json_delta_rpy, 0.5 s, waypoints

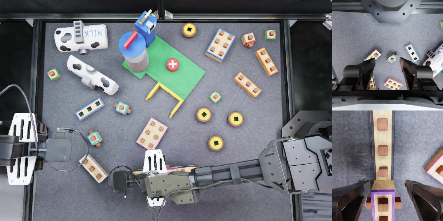R -95 17 29, 2 0 -100, 100 8 2, 53. L -10 303 193, 0 -1 -100, 100 0 0, 53. Camera 2 -9 844, 12 0 -99, 0 -100 0

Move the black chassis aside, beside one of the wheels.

{"right": {"position": {"x": 1.1, "y": -2.9, "z": -7.8}, "rotation": {"roll": -0.6, "pitch": 0.0, "yaw": -0.8}, "grip": 1.00}, "left": {"position": {"x": -0.1, "y": 0.0, "z": 0.0}, "rotation": {"roll": 0.1, "pitch": 0.0, "yaw": -0.1}, "grip": 0.99}}
